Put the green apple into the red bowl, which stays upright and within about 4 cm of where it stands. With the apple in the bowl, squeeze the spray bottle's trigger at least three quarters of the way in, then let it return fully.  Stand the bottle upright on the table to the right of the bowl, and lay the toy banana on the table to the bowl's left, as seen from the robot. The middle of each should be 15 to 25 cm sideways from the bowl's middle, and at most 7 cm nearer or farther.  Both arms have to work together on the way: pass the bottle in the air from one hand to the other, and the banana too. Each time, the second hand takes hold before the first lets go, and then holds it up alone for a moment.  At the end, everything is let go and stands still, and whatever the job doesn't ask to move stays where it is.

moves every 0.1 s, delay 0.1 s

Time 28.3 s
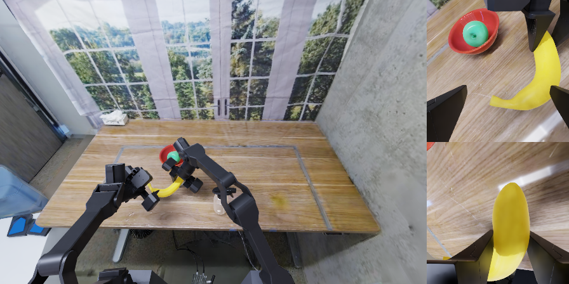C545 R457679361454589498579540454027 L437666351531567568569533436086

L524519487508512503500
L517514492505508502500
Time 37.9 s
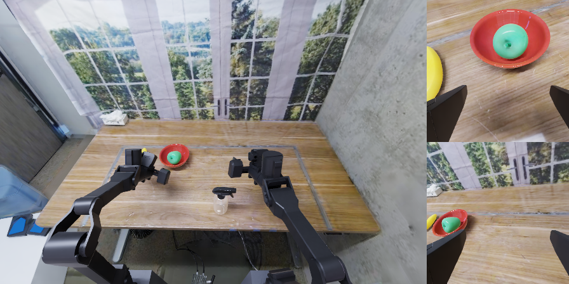C545 R529637367470536588595521523087 L437672377520567572594508466086

R500503500 L555499456498509498500
R500503500 L556499455498510498500
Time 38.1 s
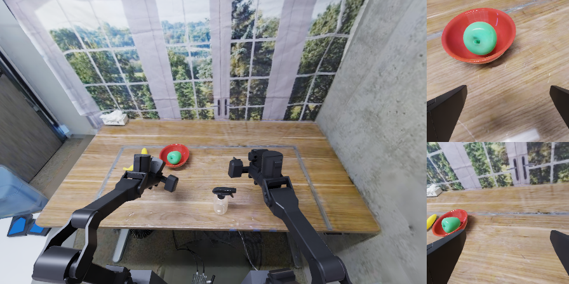C545 R529637367471536588595521523087 L449671368526567569591506460086

R501503500 L555497456499511498500
R500503500 L555496456499512498500
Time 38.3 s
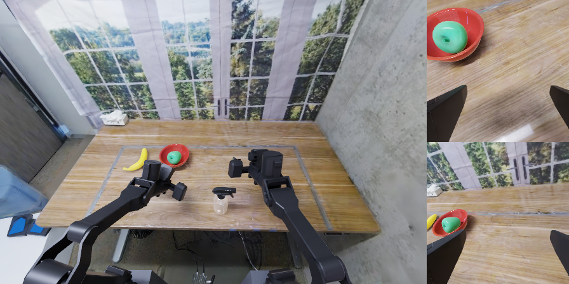C545 R529637367470536588595521523087 L460671359532568566588505453086

R500503500 L556493456499513498500
R501503500 L556490456500513497500
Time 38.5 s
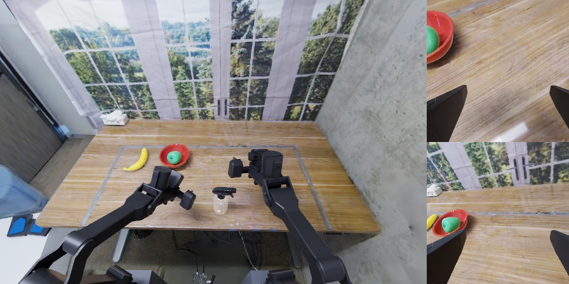C545 R529637367470536588595521523087 L471669351539567563584503445086

R500503500 L552489460500512497500
R500503500 L549490463501511497500
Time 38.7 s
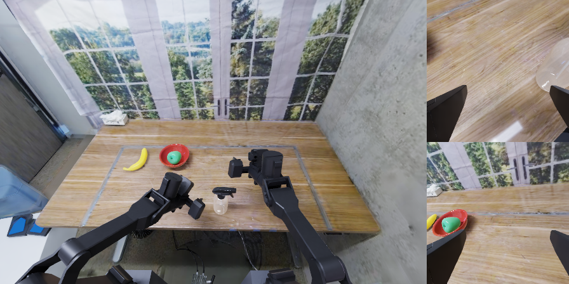C545 R529637367470536588595521523087 L482667342545567559578502438086

R501503500 L541493474501508497500
R501503500 L535496482501506498500
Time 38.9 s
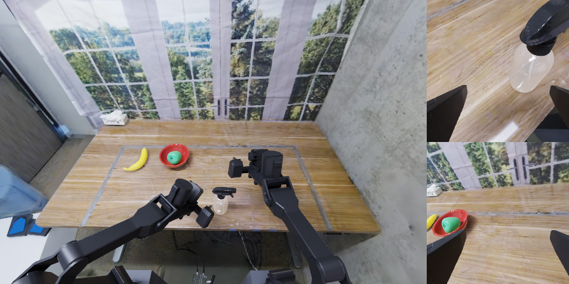C545 R529637367470536588595521523087 L492666335551565556573501432086

R500503500 L522503496500503499500
R500503500 L515507503
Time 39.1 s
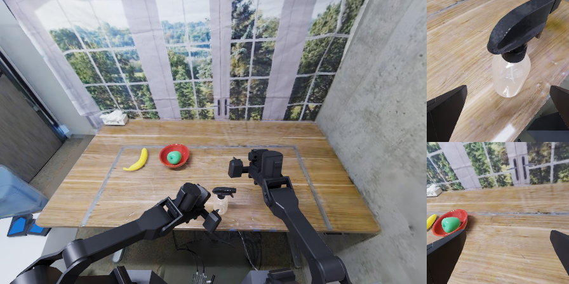C545 R529637367471536588595521523087 L498665332554564555571500430086

R500503500 L506506505
R501503500 L503501501
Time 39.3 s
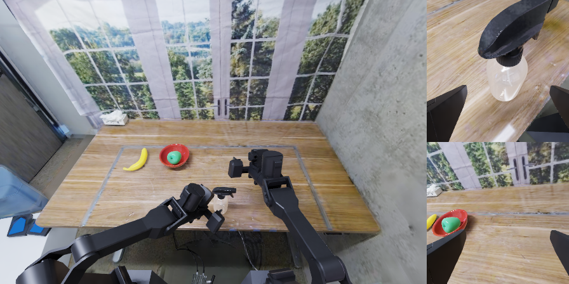C545 R529637367470536588595521523087 L500667333554564554571500429086

R501503500
R500503500
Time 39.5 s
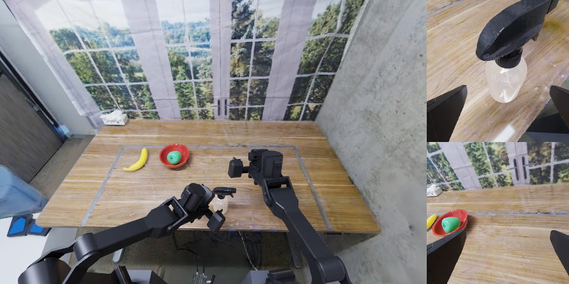C545 R529637367471536588595521523087 L501667333554564554571500429086

R500504500
R500503500
R501504500
R500503500
R500504500
R501503500
R501503500
R500503500
R500503500
R500503500 L504504505
R501503500 L508509509
R500503500 L513515514
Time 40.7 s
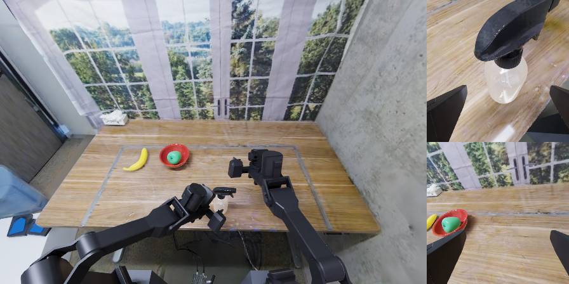C545 R529637367470536588595521523087 L501668334554565554571500429086

R500503500 L516519517501499499500
R501503500 L514516514
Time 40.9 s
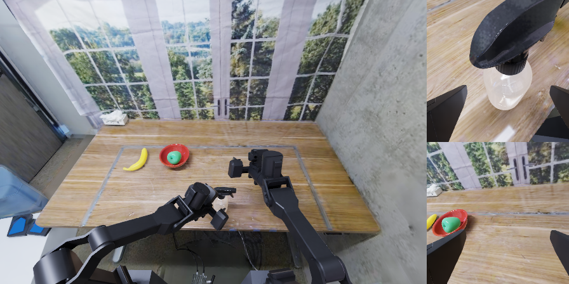C545 R529637367470536588595521523087 L504672337554564554571500430086

R500503500 L510512510
R500503500 L507506507
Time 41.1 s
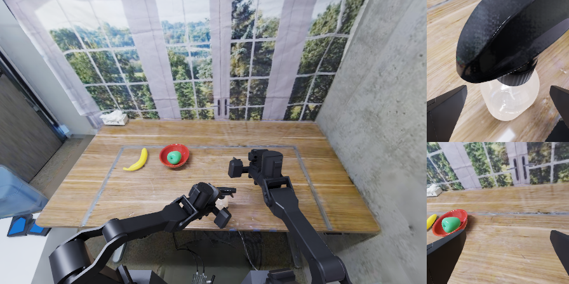C545 R529637367470536588595521523087 L507675340554564555571500430086

R500503500 L504505505
R500503500 L502502502500500500460
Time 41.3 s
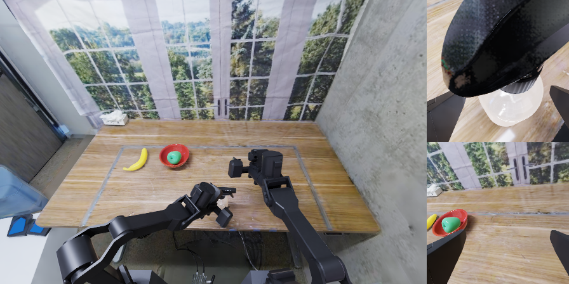C545 R529637367470536588595521523087 L508676341554564555571500430086

R501503500 L501500501500500500460
R501503500 L501499501500500500460
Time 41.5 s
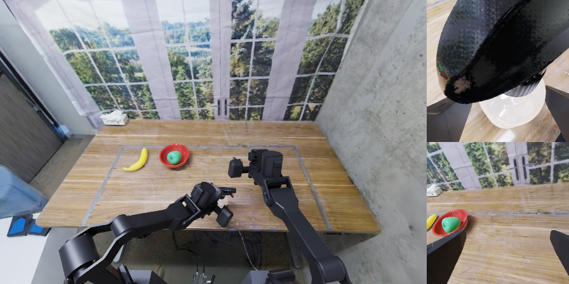C545 R529637367470536588595521523087 L508677341554564555571500430064

R500503500 L500500500500500500460
R500503500 L500500500500500500460
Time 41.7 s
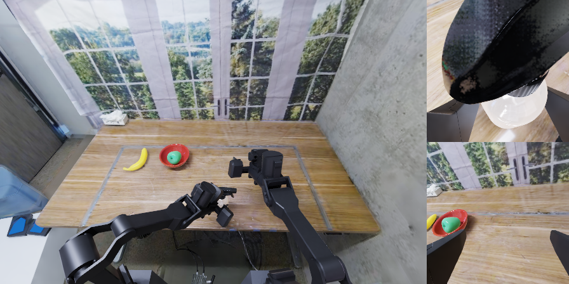C545 R529637367471536588595521523087 L509677341554564555571500430057

R500503500 L500500500500500500460
R501503500
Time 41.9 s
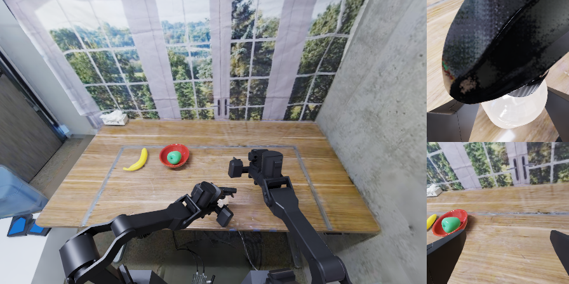C545 R529637367470536588595521523087 L509677341554564555571500430057

R500503500
R500504500
R500503500
R500503500
R500503500
R500503500
R500503500
R501503500
R500503500 L499492500
R500503500 L499484501
R500503500 L491481509499501504490
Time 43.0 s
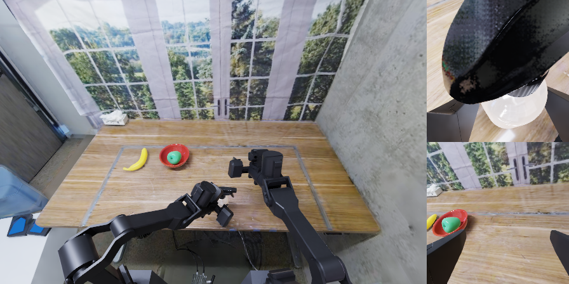C545 R529637367470536588595521523087 L508675341554564555571500430057

R501503500 L482484516499503507490
R500503500 L469488530498505511490
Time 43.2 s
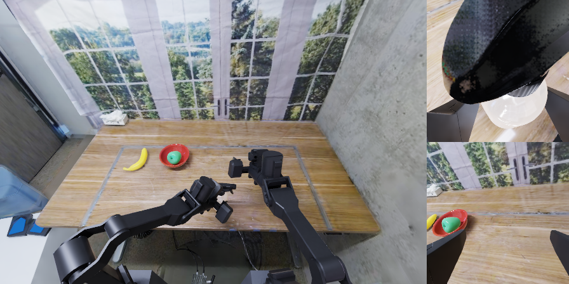C545 R529637367470536588595521523087 L506671344552566554571501430057

R500503500 L461491539496507514490
R493507502502498502491 L457489547493509514490
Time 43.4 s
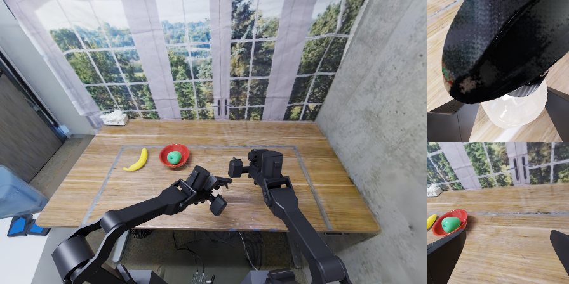C545 R529637367470536588595521523087 L500669350549571551568505427057

R487512505505496504491 L458485549492510513490
R473521512510491509500 L462482548492511509490
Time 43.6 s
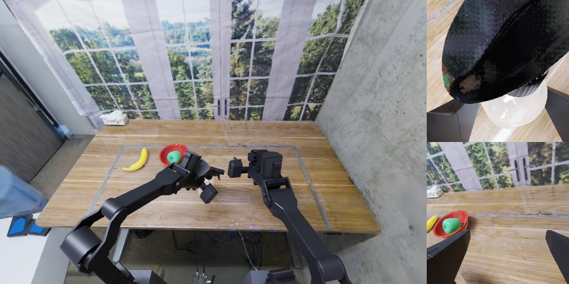C545 R528638367469533589594522525077 L491667360545578543563508422057

R462528516513487513500 L463482548492511506490
R453532518516484516500 L469486540493510503490
